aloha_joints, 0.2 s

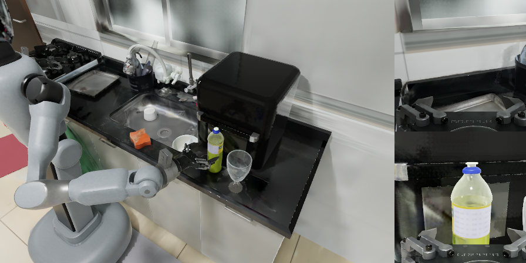R joints -115 61 97 96 48 -11 -36, 271 -732 256, 95 -27 -18, -27 -96 0, 102. L joints 110 -62 -77 -135 -42 34 24, 418 342 294, 93 -26 -27, -27 -96 -2, 102. Camera -348 -1084 989, 62 41 -67, 54 -84 -1
[1.914, -1.074, -1.339, -2.352, -0.725, 0.588, 0.427, 1.00, -2.009, 1.062, 1.691, 1.670, 0.835, -0.193, -0.621, 1.00]

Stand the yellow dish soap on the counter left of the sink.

[1.914, -1.074, -1.339, -2.352, -0.725, 0.588, 0.427, 1.00, -1.974, 1.020, 1.656, 1.642, 0.829, -0.199, -0.595, 1.00]
